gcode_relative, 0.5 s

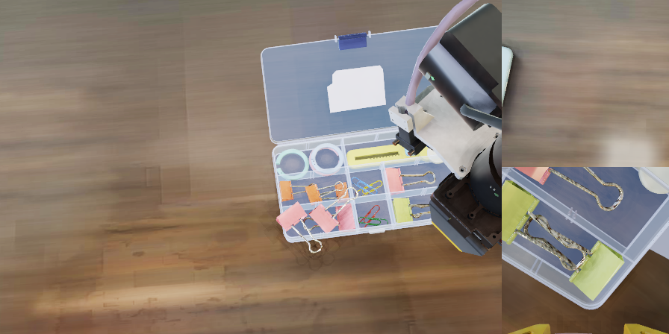R 218 -164 45, 8 7 -99, 63 -78 0, 28. L 270 354 321, 48 -1 -88, -1 -100 1, 94. Camera 12 17 707, 37 1 -93, -7 -100 -4

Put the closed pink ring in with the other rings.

T1 G91 G1 X24.4 Y48.6 Z14.3 A0.0 B3.1 C-13.7 S25.8
T2 G91 G1 X0.0 Y0.0 Z0.0 A0.0 B0.0 C0.0 S94.0
